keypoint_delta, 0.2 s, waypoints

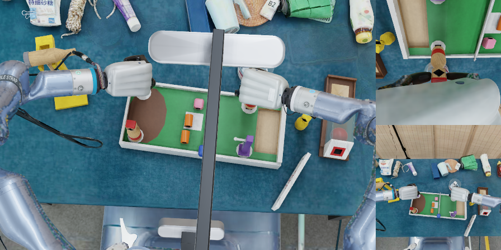R 167 1086 405, 2 97 25, -99 -1 15, 24, tips -6 97 114, -22 115 143, -25 79 89, -39 79 74, -58 82 68. L -123 1072 445, 4 91 40, 99 1 -11, 15, tips 2 99 116, 24 112 142, 24 77 86, 39 75 74, 56 75 66. Camera 1244, 0 96 28, 100 0 0

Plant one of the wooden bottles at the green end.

R499510500477500504524500497t500500500i500500500 L500511499485500502515500498t500500500i500499500
